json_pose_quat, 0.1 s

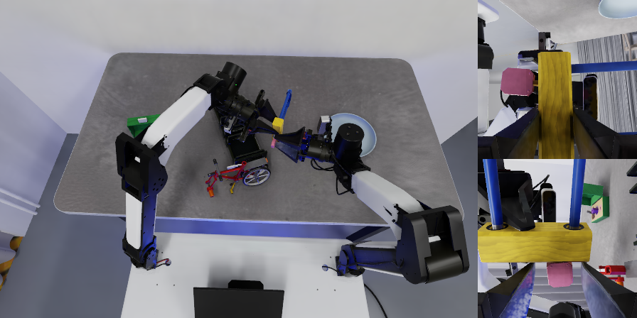R 299 -78 224, 28 96 -9, 3 -10 -99, 38. L 325 -71 252, -28 -87 -40, 94 -33 6, 26. Camera -87 15 852, 46 2 -89, 3 -100 -1
{"right": {"position": [0.299, -0.078, 0.224], "rotation": [0.666, -0.732, 0.085, -0.113], "gripper": 0.038}, "left": {"position": [0.325, -0.071, 0.252], "rotation": [0.339, 0.692, 0.469, -0.431], "gripper": 0.026}}

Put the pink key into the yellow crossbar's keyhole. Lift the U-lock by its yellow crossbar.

{"right": {"position": [0.295, -0.078, 0.223], "rotation": [0.669, -0.732, 0.077, -0.104], "gripper": 0.039}, "left": {"gripper": 0.000}}
